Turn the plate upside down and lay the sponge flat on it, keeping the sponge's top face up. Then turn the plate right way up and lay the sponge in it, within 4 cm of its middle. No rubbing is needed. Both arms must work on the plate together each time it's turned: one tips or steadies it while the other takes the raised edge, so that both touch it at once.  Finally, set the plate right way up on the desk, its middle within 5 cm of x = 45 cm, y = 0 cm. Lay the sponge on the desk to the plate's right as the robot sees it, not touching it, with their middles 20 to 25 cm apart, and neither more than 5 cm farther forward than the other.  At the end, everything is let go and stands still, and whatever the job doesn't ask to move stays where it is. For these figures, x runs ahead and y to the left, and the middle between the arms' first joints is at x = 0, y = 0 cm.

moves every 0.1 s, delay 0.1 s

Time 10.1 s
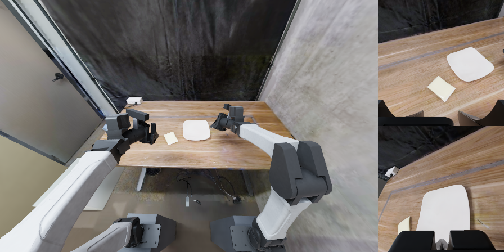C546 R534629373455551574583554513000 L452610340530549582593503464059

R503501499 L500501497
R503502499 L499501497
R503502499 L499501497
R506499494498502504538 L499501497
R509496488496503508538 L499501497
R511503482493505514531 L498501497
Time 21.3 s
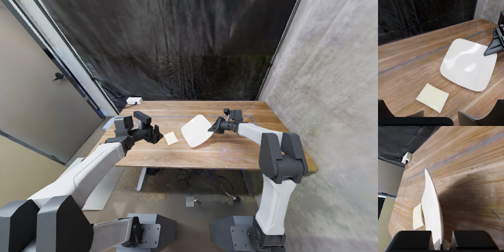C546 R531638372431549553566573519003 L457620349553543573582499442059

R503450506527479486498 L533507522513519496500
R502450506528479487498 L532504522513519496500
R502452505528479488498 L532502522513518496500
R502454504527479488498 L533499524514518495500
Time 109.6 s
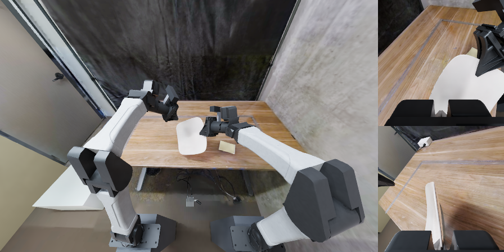C546 R514619348434552555575547546003 L483602360570561538540512409000

R502498501 L499502500
R505499504 L497501501
R506501505501501497497 L497501501
R507502505502501497497 L497501501
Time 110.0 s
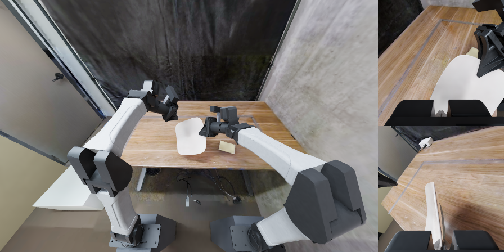C546 R513619348433551554574549545003 L483602360570561538539513409000

R507502505502501497497 L497501501
R507503505501502498497 L497501501
R507504505500503498497 L497501501
R508508505498507501497 L497501501
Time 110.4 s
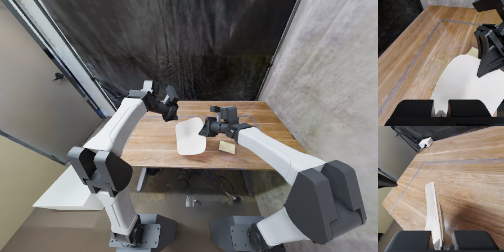C546 R513618348433551554574550545003 L483602360570561538539513409000

R509511506496510503497 L498501500
R510517506493515506497
R511521508491518508497 L498501500
R513523510491522510497 L498500500
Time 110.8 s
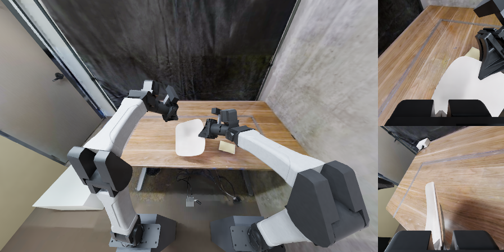C546 R512621346433551555573558535003 L483603360570561538539513409000

R514522513491523511497 L498500500
R515521515492524511497
R516519517493525512497
R516520517494525512497
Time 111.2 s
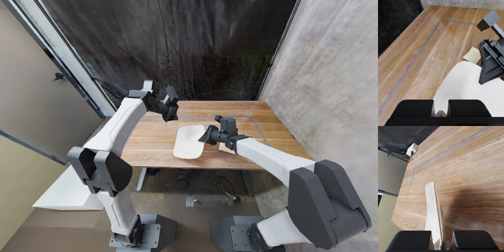C546 R513629344437551558569571513003 L483603360570561538539513409000

R516521517493525512497
R516521517494526513497
R516521518494526513497
R517524518494526513497
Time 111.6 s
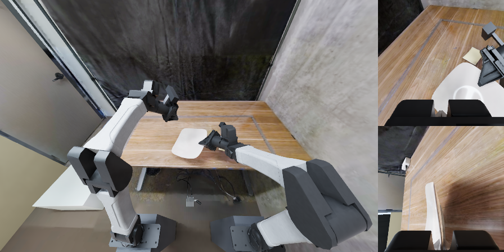C546 R514636343442550565559581491003 L483603360570561538539512409000

R517526519493526513497
R516522519496520509497
R515525518495519508497
R514525516495517507497
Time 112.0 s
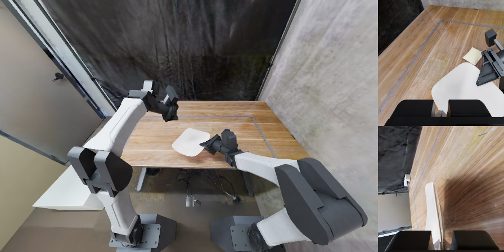C546 R515640344448547571543587474003 L483603360570561538540512409000

R514526514495517506497
R513525512497514503497
R512524512498512501497
R512523512499510500497
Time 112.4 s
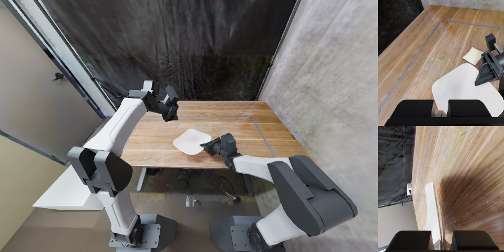C546 R516643344451546574531589466003 L483603360570561538540512409000

R512523512499510500497
R513525510498510499497
R513527510498510499497
R512524509498508497497
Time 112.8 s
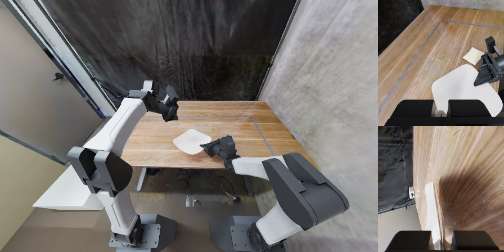C546 R516645345452544576524590463003 L483603360570561538540512409000

R512521509499507496497
R512518509500506495497
R511517509500505495497
R511519508500505494497
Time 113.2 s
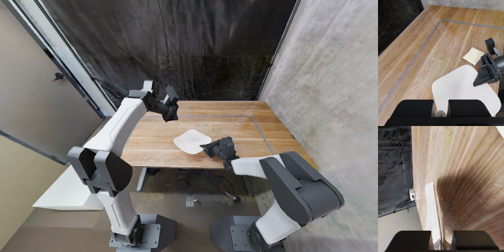C546 R516645345453544576522590462003 L483603360570561538540512409000

R511520507499505494497
R512520507499505494497
R512520507499505494497
R512520508499505494497
R512520508499505494497
R512520507499505494497
R512520507499505494497
R512520508499505494497
R512520508499505494497
R512520507499505494497
R512520507499505494497
R512520507499505494497
R512520508499505494497
R512520507499505494497
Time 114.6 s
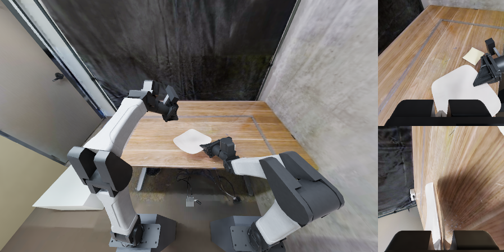C546 R516645345453544577521590462003 L483603360570561538540512409000

R511518506500504494497
R510514506500503494497
R509513506501503495498
R510513506500503495497
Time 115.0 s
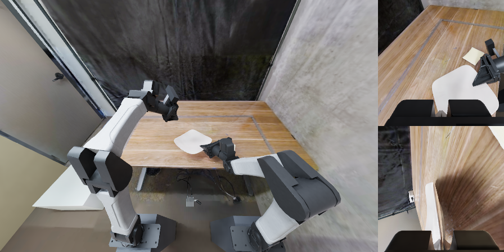C546 R517647346454545577521589461003 L483603360570561538540512409000

R509513506500503495497
R509513505500503495497
R509513505500503495497
R515520506500503493497 L501500500500501500500
R520527506499504491497 L502500500501502501500
R519528509500503491497 L501501500
R516526511501503492497 L499503499499500501500
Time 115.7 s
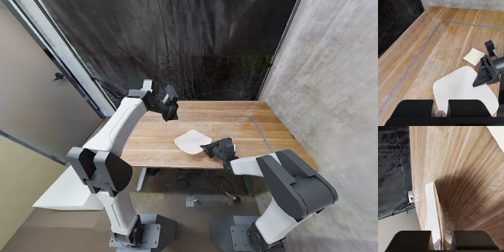C546 R517649346455545577522589460003 L483601361570560539540513409000

R513521515503503493514 L498505499
R510515519504503494511 L498506499
R508512519505503494525 L498506499
R507514518503503494510 L499506499
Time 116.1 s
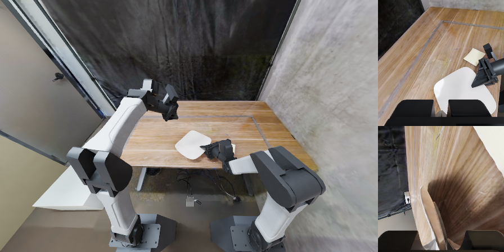C546 R517653347455546577523589460019 L483601361570560539539513409000

R512516509502503494516 L499506498
R517518501500503493505 L499506498
R520512492501502494505 L499505499
R521508482501500494500 L500504498
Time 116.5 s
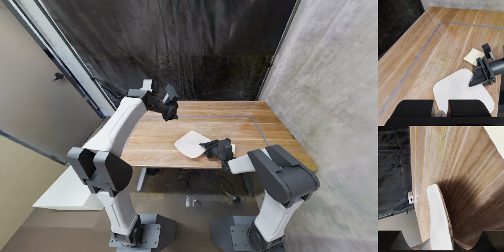C546 R517653348455543578522590463037 L483601361570560539539513409000

R525507477500501494500 L506509499496496501500
R525501477502500495500 L511515499494492501500
R524499476502500495500 L521522499490489500500
R524503473500500494500 L532528498489487498500
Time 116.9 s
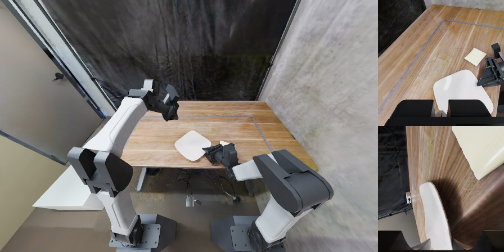C546 R522654340456544578522590462037 L484602360568562540543511410000

R524497480499500494500 L536531499489486497500
R523490489499499493500 L535535502489485496500
R523491494498499493500 L530531505491486496500
R531497496495497492500 L528532507492486496500
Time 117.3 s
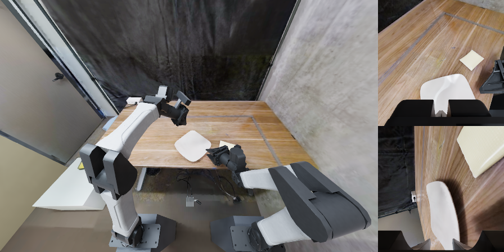C546 R527646335456540581521592466037 L495610358565566538551499414000

R538503497493494492500 L530538507491486496500
R543504500492493491500 L531545505490487497500
R544506500492489492500 L533545504490487497500
R542511498492484493500 L534544503490487497500
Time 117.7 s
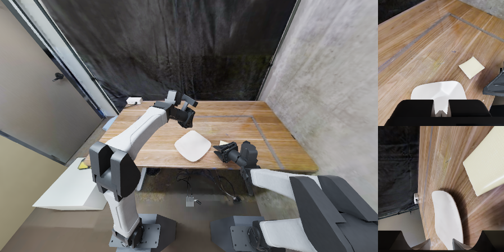C546 R538640337456540580523592467037 L504616357563566541560492421000

R541517495490482494500 L532540503490487496500
R541523494490481495500 L532537503491487496500
R539527492489480496500 L532537502491487496500
R538525491490480496500 L531538501491488496500
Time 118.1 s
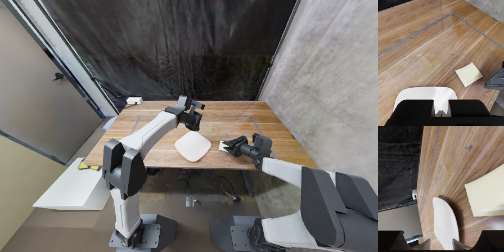C546 R552637342448542575530591470037 L515621357562566542567484428000

R539523491491480497500 L532540500490488496500
R539522491492480498500 L532542500489488496500
R537523490492481499500 L531541500490488496500
R535526488491480499500 L533543500490487496500
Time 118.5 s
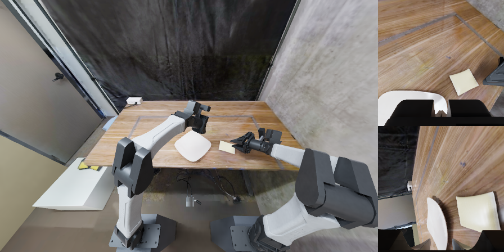C546 R566639346439545565537589474037 L525627355561567543572475436000

R532527486491479500500 L536542501490486496500
R525525484491482501500 L532538502491487496500
R520528480491481501500 L533539502491487496500
R516530477491480502500 L534536504491486495500
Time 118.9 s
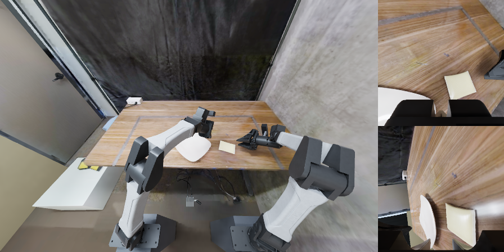C546 R576643349430548553544587479037 L534637353558570542578467446000

R512527480492483502500 L529527507494487495500
R508528478493485503500 L528526506494487495500
R504526476493487503500 L525526504494487495500
R505524481494489502500 L523526505494488495500
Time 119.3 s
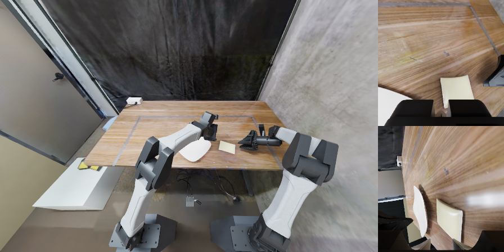C546 R579648348423550541547587483037 L542643353556571543582461458000

R505523485495492502500 L520527504495489496500
R505521488495495502500 L518526504495491497500
R505519490495497501500 L515523504496492497500
R505518492495497501500 L514521504497494497500
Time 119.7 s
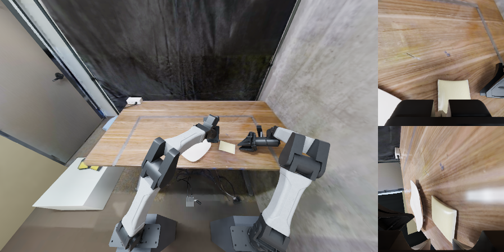C546 R580652347420549535547587486037 L547647353554572544584457468000

R505517492496498501500 L511519503498495498500
R506518493496498501500 L510520503499497498500
R506520493496498501500 L510521503
R506522495496498501500 L510523503
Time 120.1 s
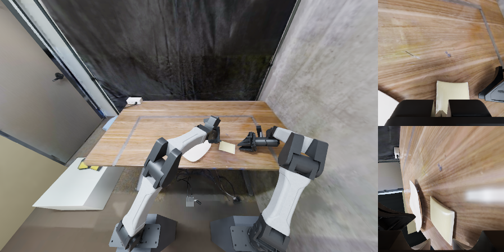C546 R580653348420549535547587486037 L548649353553572545585455472000

R505521495496498501500 L509523502
R505518494496498501500 L508522501
R505515493497498500500 L507519501
R506513492497498500500 L506517502
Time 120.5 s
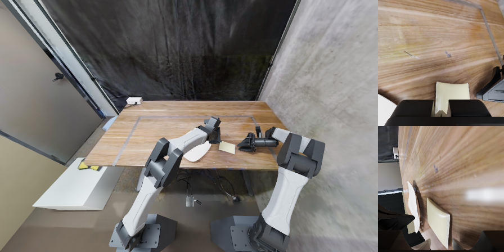C546 R580655349420549535547587485037 L549650353553572545585454472000

R505513491497499501500 L506517502
R505513491497499501500 L505517502
R505513491497498501500 L505517502
R504513491496498501500 L505518502
R504513491496498501500 L505517502
R504513492496498501500 L505518502
R505513491496499501500 L505518502
R504514491496499501500 L505517502
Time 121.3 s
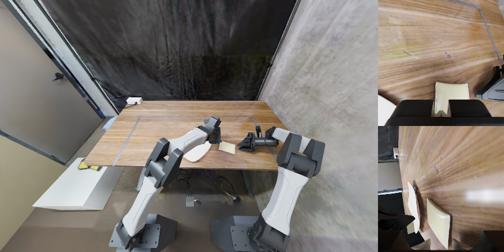C546 R580655349420549535547587486037 L550650353553571545584454472000

R504514490496499501500 L505518502
R504514490496498501500 L505518502
R504514489495498501500 L505518502
R504514489495499501500 L505517502
R504514490496499501500 L505517502
R504514490496499501500 L504515501
R503514489496498501500 L504511500
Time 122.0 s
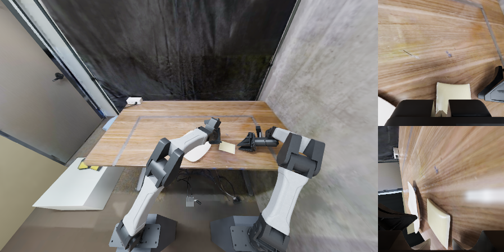C546 R580655349420549535547587486037 L550652353553572545585454473000

R503514489495498501500 L504509501
R504514489495498501500 L503508500
R504514490496499501500 L502509500
R505514490496499501500 L502509500
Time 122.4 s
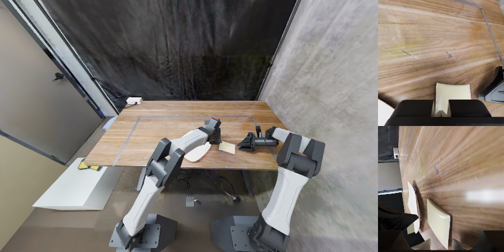C546 R580655349420549535547587486037 L551653354554571545584454472000

R504514490496499501500 L502509500
R504514489495498501500 L501509499
R503514489495498501500 L501508500
R504514489495499501500 L502507500
R504514490496499501500 L501507500
R501514490496498502500 L501507500
R495513489495497504500 L501508499
R493512488495496506500 L501508499
R494513488495497505500 L501508499
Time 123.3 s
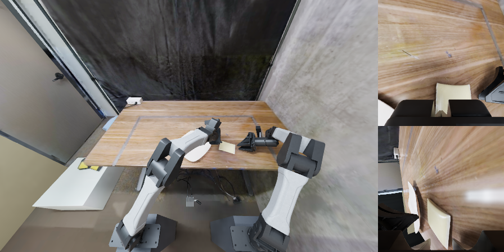C546 R580655349420549535547587486037 L551653354554571545584454472000

R495513489495497504500 L501508499
R497513490495497503500 L501508499
R499513489495497503500 L501508499
R499513489495497503500 L501508499
